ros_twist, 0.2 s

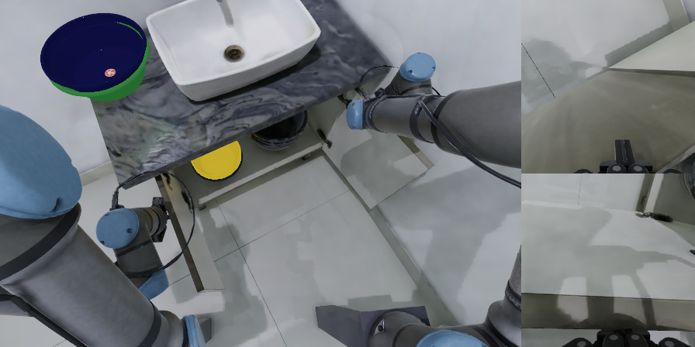R 698 -489 -95, 22 -15 -96, 82 56 10, 0. L 383 274 -96, 31 1 -95, 95 -8 31, 0. Camera 155 4 752, 38 -4 -93, -9 -100 0

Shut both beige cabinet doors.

right_twist: {linear: {x: -0.029, y: 0.047, z: -0.003}, angular: {x: 0.26, y: -0.01, z: -0.08}}
right_gripper: {position: 0.000}
left_twist: {linear: {x: 0.014, y: -0.050, z: -0.001}, angular: {x: -0.10, y: -0.11, z: -0.18}}
left_gripper: {position: 0.000}
